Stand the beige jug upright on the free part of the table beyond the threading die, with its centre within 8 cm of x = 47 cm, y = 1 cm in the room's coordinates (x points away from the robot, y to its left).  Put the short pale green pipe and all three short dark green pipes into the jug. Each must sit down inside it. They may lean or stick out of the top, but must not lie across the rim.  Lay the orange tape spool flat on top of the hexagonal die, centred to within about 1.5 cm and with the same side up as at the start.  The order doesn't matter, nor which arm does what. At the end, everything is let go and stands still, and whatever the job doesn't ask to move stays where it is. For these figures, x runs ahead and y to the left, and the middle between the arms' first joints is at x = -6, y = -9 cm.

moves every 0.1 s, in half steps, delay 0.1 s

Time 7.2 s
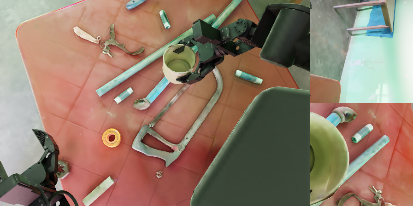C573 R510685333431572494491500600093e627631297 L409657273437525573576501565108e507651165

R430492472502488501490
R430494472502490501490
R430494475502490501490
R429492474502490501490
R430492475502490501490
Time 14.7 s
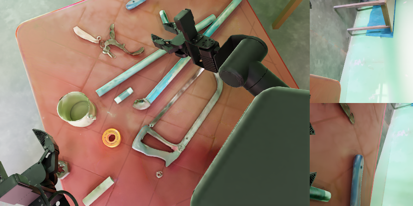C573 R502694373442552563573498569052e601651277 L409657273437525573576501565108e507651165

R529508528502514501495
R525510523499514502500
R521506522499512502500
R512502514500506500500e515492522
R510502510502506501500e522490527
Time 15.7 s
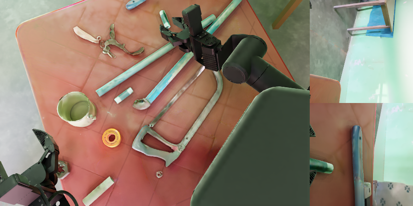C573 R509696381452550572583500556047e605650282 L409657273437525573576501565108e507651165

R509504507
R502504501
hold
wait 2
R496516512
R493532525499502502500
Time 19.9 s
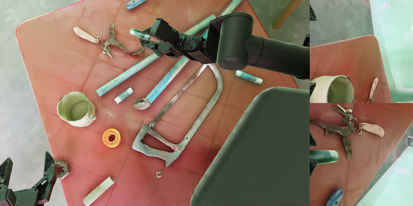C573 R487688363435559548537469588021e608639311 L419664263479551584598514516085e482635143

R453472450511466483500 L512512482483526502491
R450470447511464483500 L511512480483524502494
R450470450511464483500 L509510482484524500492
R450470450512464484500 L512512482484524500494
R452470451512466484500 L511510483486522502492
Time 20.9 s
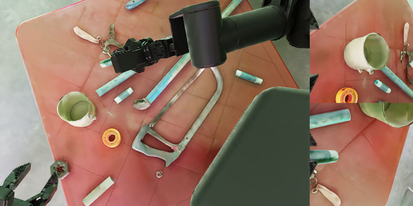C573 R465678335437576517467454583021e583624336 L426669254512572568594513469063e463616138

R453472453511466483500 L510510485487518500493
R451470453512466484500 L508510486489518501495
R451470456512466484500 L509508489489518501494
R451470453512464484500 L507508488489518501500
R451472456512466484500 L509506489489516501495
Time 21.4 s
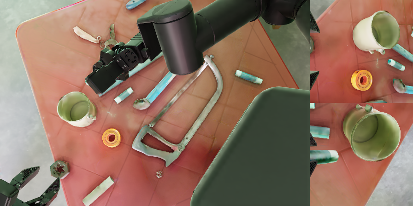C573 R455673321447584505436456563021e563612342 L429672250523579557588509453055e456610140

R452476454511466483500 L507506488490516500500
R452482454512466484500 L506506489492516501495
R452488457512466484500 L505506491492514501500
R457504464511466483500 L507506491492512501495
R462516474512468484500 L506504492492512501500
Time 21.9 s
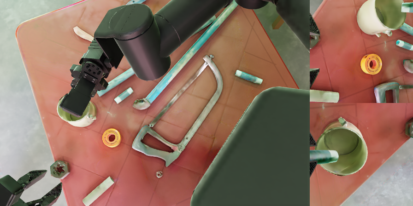C573 R444670307460592497414464536021e544599341 L431674247530583546580504441049e452608143

R467536487511470483500 L506504492493512499500
R468546489510472485500 L504504495494510501500
R473552496509478489500e461514469 L504504495494508501500
R481548492506482489500e470522471 L505502497497508500500
R494536495502490491500
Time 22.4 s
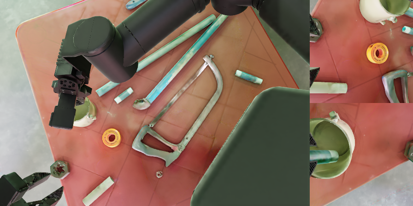C573 R436680303473596496404473510021e532596334 L433675245533586538575501433046e450608145

R495528496 L501502498
R497528498 L501502498498502499500
R499530494501498498500
R500524497
R498514499
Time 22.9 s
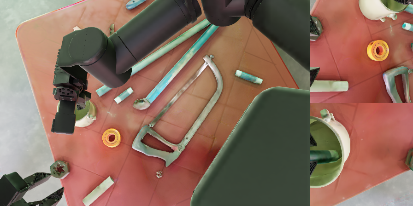C573 R435687301476597496403476506021e529599331 L433675245534586537573500432046e450609145

R497510500
R497512500
R500514500
R500514500
R500512500
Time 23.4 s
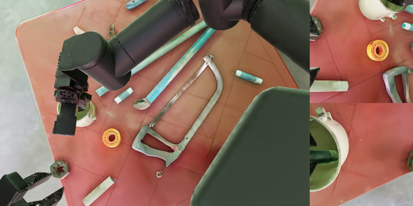C573 R434690301476597496403476506021e528601330 L433675245534586537573500432046e450609145

R500508500
R500506500500500500514
R499504502500500500508e504512498
R499502502500500500505e504512498
hold
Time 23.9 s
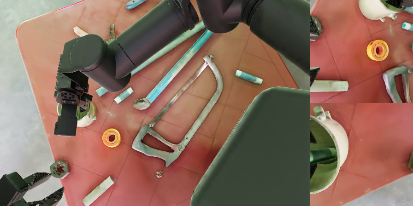C573 R434692301476597496403476506029e528602329 L433675245535586537573500432046e450609145

hold
hold
hold
hold
hold
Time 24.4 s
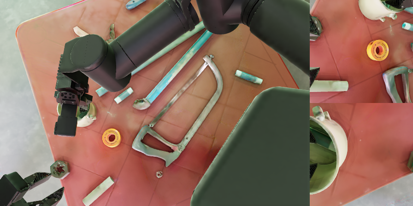C573 R434692301476597496403476506029e528603329 L433675245535586537573500432046e450609145

hold
R502486501
R503474500
R503450502
R506436502
R517438508493508502500
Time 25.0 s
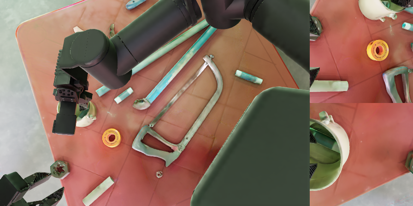C573 R435685301477597496403477506029e530601332 L433675245535586537573500432046e450609145

R528450512488514503500
R544480522480522502500
R553502524475526503500
R561520526473528502505e586546530
R561524526473528502505e588548524
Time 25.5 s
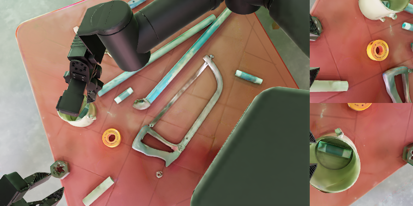C573 R445678306473595486406477526029e543601340 L433675245535586537573500432046e450609145

R561530523472528503506
R560534525475528503500
R557536525476526501500
R557538522476526501500
R557538525475526503505
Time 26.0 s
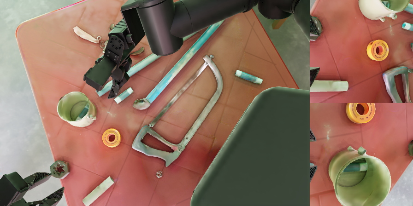C573 R459686313465589472417484553035e564610344 L433675245535586537573500432046e450609145

R555536521476524501505
R536524516486516499500
R528520512489514501500
R525516510488514503500
R533522513488514498500
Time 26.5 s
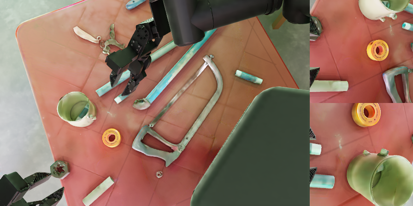C573 R469692317458583464427492568039e578613343 L433675245535586537573500432046e450609145

R523516510490510500500
R513510506494506501500e519512492
R511510506494506501500e516510492
R512508502494506501500
R513510506496506499500
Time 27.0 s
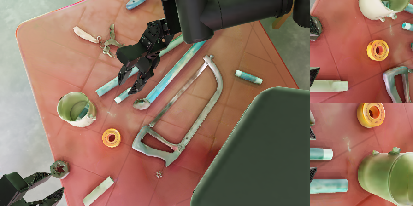C573 R473695319455581462432497573039e584615342 L433675245535586537573500432046e450609145

R510506503494504501500
R509506505494504501500
R511508506496506499500
R508506503497506500500
R504504501
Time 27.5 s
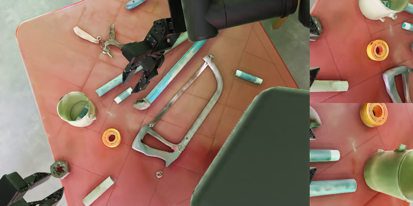C573 R476697321453579461435500576039e587615342 L433675245535586537573500432046e450609145

hold
hold
hold
R495516493
R493532489
R494544488498500499493
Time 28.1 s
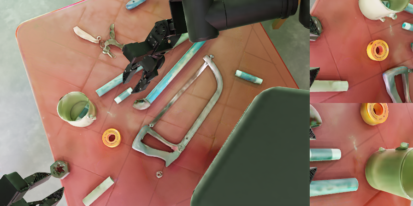C573 R475699321452579461436499577039e587616341 L433675245535586537573500432046e450609145

R496546489498500499493
R498536493500500500494
R499524494
R500512497501500498467
R500508497501500498467
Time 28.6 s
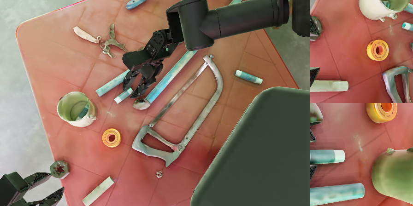C573 R475706319452579461436500577028e585620339 L433675245535586537573500432046e450609145

R498502499500500500477
R500500500500500500481
R500488500500500500481
R500476500500500500481
R499456502
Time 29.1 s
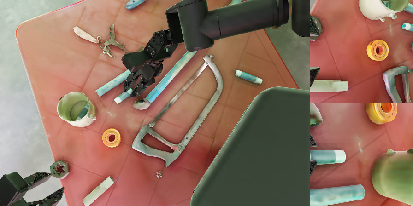C573 R475706318452579461436500577020e585619339 L433675245535586537573500432046e450609145

R499442502
R496460502
R496484502
hold
hold
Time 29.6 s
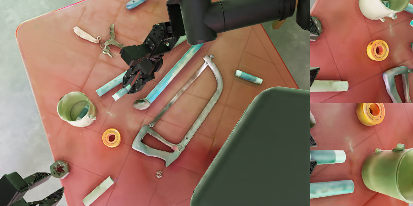C573 R474698319452579461436500577020e585616341 L433675245535586537573500432046e450609145

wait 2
R488482496507494498504
R473464492514488496500
R450438483520482498500
R444426481524478496500
R439420480525476497500
R438420481527476498500
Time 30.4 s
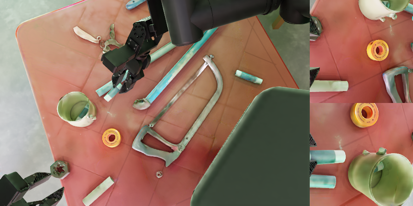C573 R467687316462587468427493568020e574612343 L433675245535586537573500432046e450609145

R439432480528476497500
R438442479529474495500
R437462480528474494500
R437474483529476495500e406468476
R438484481531476494500e410470469
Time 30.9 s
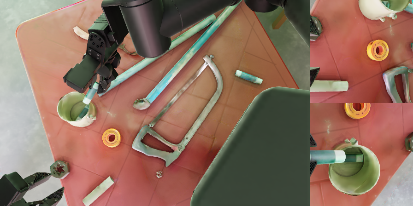C573 R452673311472594483413482547020e551603343 L433675245535586537573500432046e450609145

R439488477529474492500
R447500483528474494500
R454510487529476495500
R467530487529476492500
R472542483528476494500
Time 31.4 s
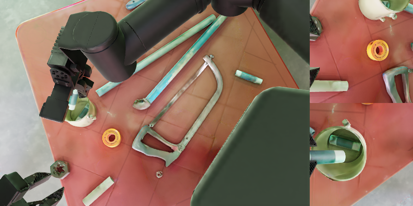C573 R439673307479598502405479521020e532596334 L433675245535586537573500432046e450609145

R481550485522482495500
R487548484517486495500
R490530490511490496500
R496528492507496498500
R495528496e499526489
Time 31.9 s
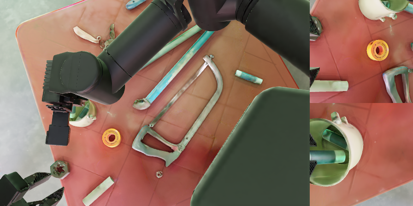C573 R435683303482597515402481505020e523597326 L433675245535586537573500432046e450609145

R499528494503498500500e502530491
R501524493
R499514492
R498512496
R497512498
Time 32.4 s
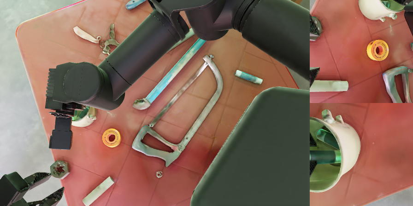C573 R435688303482597516402481505020e522601324 L433675245535586537573500432046e450609145

R497514498
R497514498
R498514499
R498510499500498500514
R498506499500498500508
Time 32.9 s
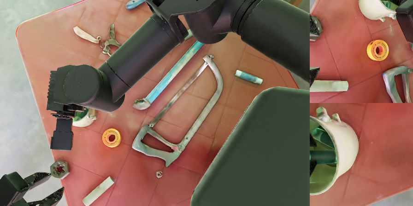C573 R435691303482597516402481504021e522603323 L433675245535586537573500432046e450609145

R498502499500500500505e504514498
Re504514498
R501504496
hold
hold
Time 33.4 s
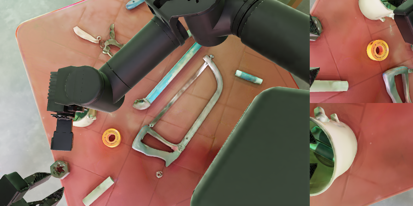C573 R435691302482597516402482504028e522604322 L433675245535586537573500432046e450609145

hold
hold
hold
hold
R501488498
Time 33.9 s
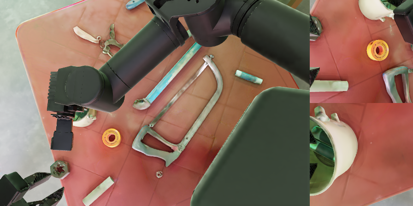C573 R435691302482597516402481504028e522604323 L433675245535586537573500432046e450609145

R502474497
R505450494
R508436493
R521440499496504505500
R536452503494508508500e537496537
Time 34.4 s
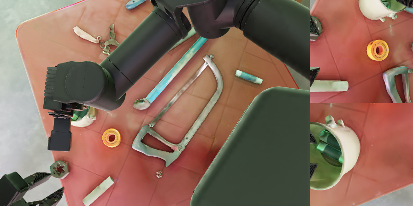C573 R437682301482597516402481505028e524601326 L433675245535586537573500432046e450609145

R555478508491512508500
R563500504488516508500
R569510506488516508500
R568510508490516510500
R569512509488516508500
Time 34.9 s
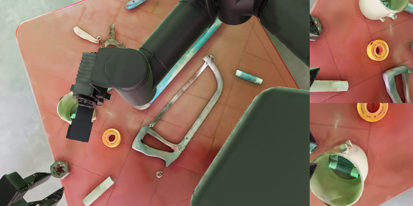C573 R451678304476597511405475519028e538604335 L433675245535586537573500432046e450609145

R571512508488516508500
R569510509488518508500
R571510508488518508500
R569512509487516510500
R571512508487516510500
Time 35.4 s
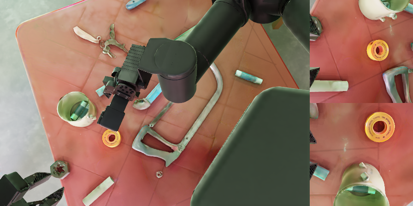C573 R468680307469595505412469536028e557611341 L433675245535586537573500432046e450609145

R572512509488518508504
R573512507488518508500
R572514509487518507500
R575514509487518507500
R572512509488518508500e612516475
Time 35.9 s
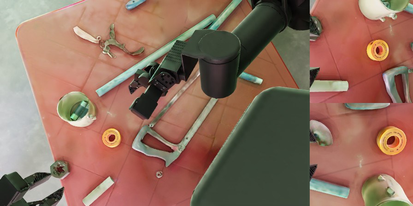C573 R485683311461592502422466553031e581617341 L433675245535586537573500432046e450609145

R573514507487516507500e613508470
R575514509487518507500
R577514510489518507500
R574512510489518507500
R575514511488518506500
